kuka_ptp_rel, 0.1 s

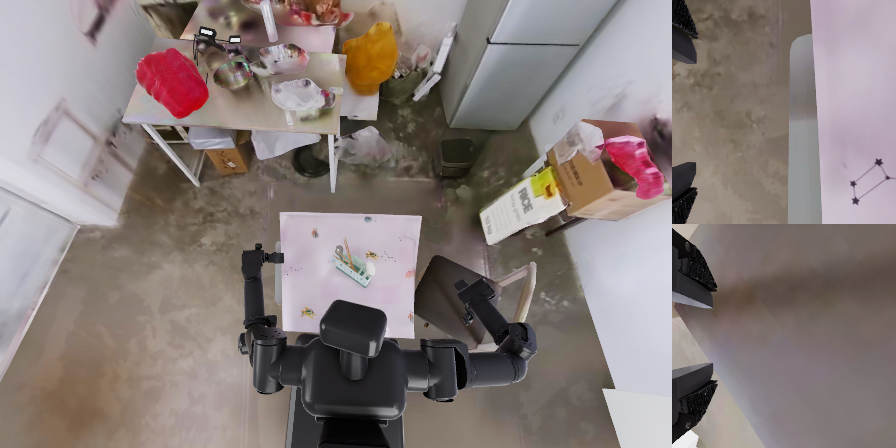R joints -13 -69 42 -90 -34 75 15, 210 -611 484, -18 -34 -92, 47 -86 22, 51. L joints -26 26 -179 56 103 -6 -64, 453 465 528, 24 20 -95, -96 -6 -26, 82. Camera 30 36 1889, 43 3 -90, 4 -100 -1

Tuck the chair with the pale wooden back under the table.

R: PTP_REL {A1 -1.98, A2 -0.23, A3 3.93, A4 0.63, A5 5.00, A6 -1.63, A7 2.57}
R: GRIP(50.6)
